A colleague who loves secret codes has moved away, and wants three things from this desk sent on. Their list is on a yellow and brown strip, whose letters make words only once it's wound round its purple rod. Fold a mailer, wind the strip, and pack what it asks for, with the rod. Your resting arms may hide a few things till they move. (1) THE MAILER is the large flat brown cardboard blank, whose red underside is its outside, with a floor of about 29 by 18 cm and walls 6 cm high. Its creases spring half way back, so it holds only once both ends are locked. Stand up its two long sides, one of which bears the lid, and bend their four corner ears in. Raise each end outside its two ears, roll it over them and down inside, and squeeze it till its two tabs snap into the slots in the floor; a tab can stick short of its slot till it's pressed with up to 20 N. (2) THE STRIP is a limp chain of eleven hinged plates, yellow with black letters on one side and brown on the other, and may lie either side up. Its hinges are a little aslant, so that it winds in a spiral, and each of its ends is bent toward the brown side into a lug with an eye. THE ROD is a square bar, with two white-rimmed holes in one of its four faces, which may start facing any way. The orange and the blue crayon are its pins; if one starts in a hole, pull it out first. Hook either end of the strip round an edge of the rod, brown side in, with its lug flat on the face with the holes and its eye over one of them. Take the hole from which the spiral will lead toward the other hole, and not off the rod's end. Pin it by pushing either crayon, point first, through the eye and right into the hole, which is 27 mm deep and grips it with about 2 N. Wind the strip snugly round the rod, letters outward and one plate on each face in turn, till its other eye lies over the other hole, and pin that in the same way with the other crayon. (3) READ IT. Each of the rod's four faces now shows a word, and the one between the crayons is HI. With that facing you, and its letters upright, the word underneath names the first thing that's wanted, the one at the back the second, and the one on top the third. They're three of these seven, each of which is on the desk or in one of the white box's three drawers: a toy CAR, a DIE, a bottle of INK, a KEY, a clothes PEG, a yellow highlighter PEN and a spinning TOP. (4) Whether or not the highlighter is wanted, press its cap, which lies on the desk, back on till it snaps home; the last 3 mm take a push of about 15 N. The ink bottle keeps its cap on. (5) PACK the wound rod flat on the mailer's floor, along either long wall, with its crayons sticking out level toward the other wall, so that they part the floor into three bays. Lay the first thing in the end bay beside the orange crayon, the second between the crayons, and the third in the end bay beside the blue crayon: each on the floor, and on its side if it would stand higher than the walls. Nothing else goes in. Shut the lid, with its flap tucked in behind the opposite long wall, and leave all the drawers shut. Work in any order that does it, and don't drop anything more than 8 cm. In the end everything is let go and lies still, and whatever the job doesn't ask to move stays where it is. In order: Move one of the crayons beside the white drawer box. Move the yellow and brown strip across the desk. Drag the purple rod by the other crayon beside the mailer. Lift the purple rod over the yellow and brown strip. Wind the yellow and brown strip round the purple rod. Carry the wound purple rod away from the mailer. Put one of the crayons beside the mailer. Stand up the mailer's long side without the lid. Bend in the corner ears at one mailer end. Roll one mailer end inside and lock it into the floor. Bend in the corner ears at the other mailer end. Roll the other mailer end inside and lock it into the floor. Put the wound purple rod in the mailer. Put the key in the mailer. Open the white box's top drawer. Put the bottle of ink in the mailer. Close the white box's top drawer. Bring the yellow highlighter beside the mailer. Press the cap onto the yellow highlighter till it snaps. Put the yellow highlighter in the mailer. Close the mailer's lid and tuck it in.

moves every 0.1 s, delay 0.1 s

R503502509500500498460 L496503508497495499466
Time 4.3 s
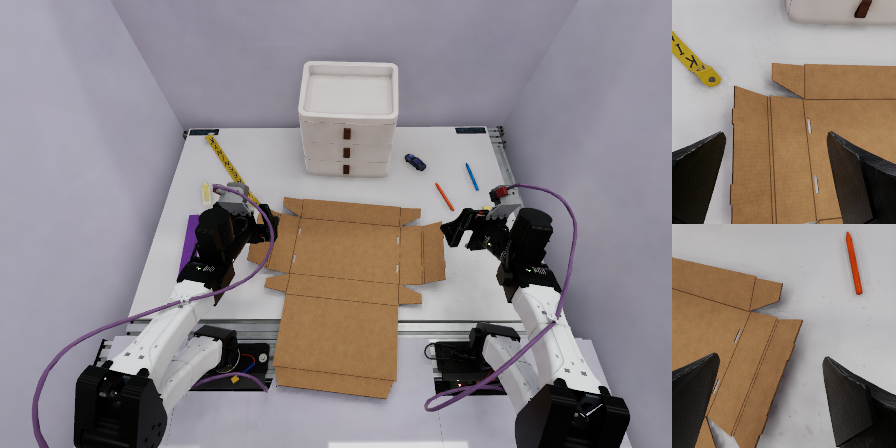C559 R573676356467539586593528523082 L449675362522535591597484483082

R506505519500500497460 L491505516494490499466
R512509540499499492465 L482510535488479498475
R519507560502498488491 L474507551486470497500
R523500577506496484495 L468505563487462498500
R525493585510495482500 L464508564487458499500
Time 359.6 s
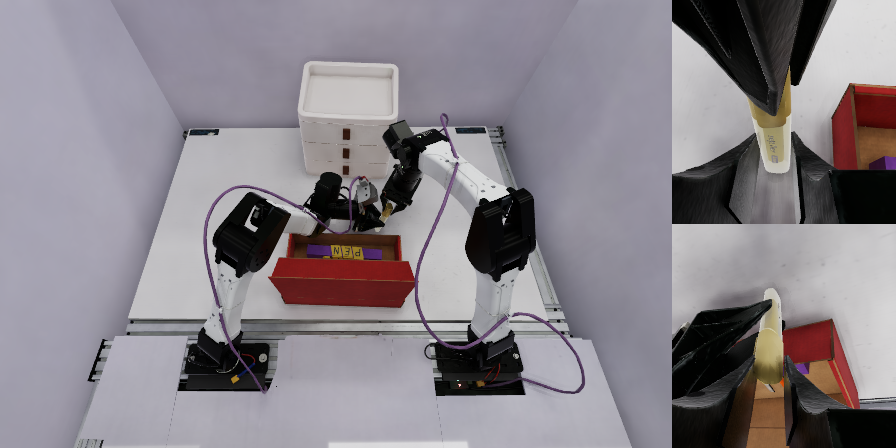C559 R534688373493599516587514453020 L532700373597523505505498400024

R499503500499501499523 L501498501
R499504500499501500521 L501498501
R498504502
R498504502
R498504502
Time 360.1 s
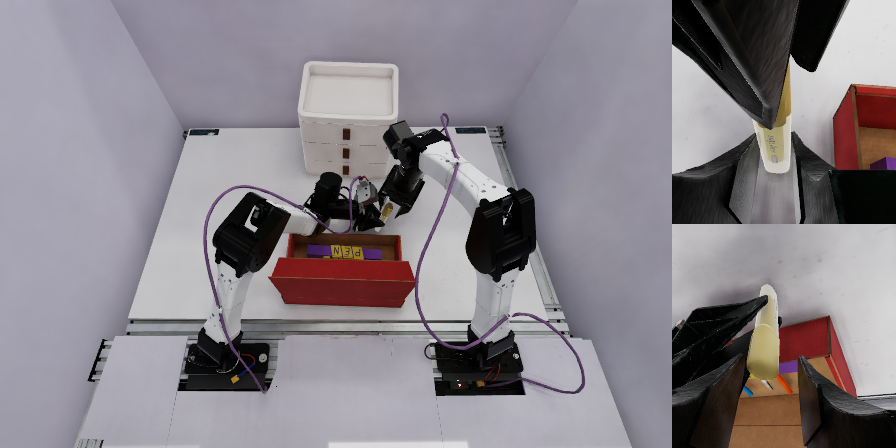C559 R534688372493599515587513452042 L532700373597523505506498400024

R499504502
R499504502
R499504502
R499504502
R499504502
R499504502
R499504501
R500504501
R500504500
R500504500
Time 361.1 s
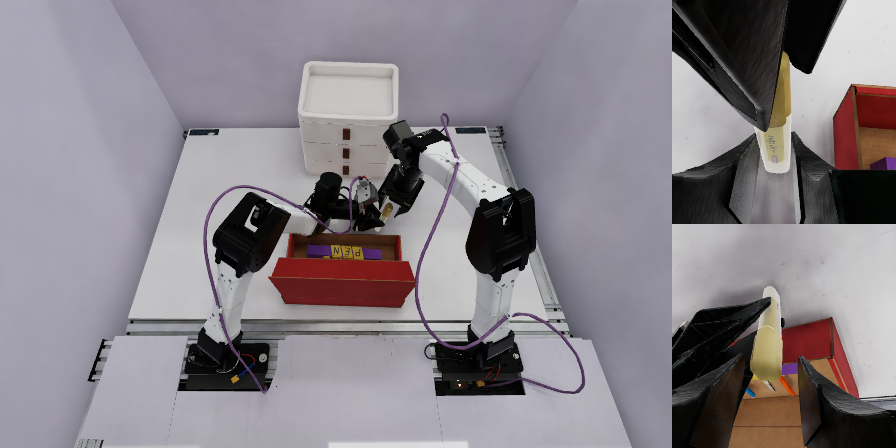C559 R534688373493599515587514452042 L532700373597523505506498400024

R500503500
R500503500
hold
hold
hold
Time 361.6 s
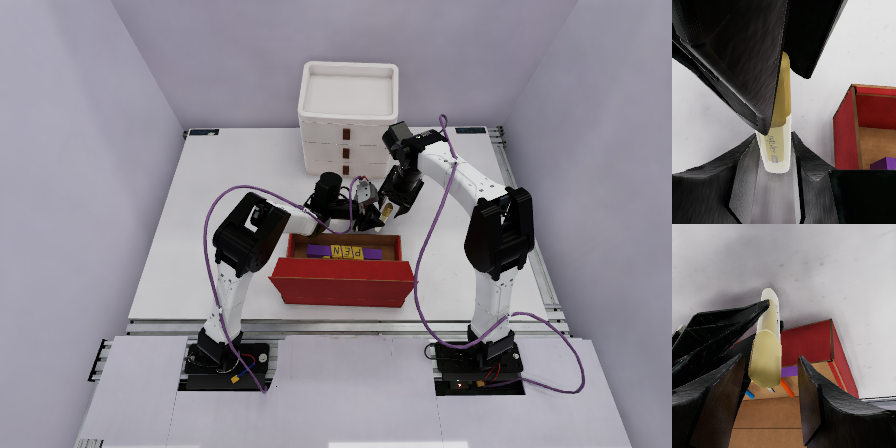C559 R534689373493599514587513452042 L532700373597523505506498400024

hold
R501492500
R503485500
R506471501
R509460500
R524460497
R535461497 L497508496496500502490
R547460492510486503500 L495510493494500504490
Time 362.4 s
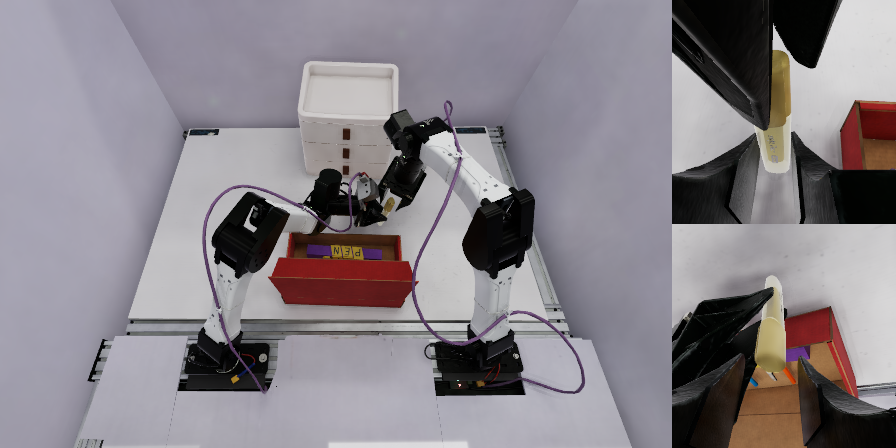C559 R535680374493599515587513452042 L533695375598519506506503400024

R554457483521471505500 L496502494494500504490
R554452476532458503500 L496489495481493508490
R548445480542452503500 L496475497468487512490
R543448490548450497500 L490465502458478514490
R541458494549451491500 L483460508454472515490
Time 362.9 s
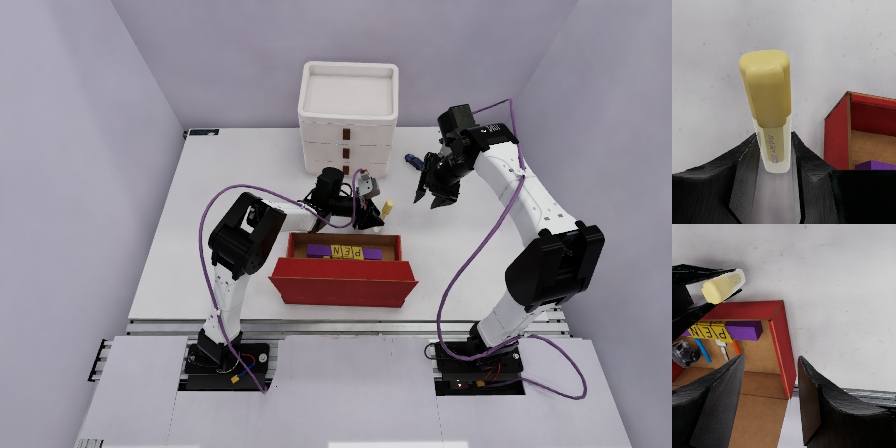C559 R554667366481592533595525484042 L531696373595529507512483402024

R536467498546457486500 L472475506451467517490
R532470500543462484500 L465493503448464519490
R522474504535471485500 L458505504448461521490
R516478506528478488500 L453507507449458521490
R508485507519485491500 L451503509453456521490
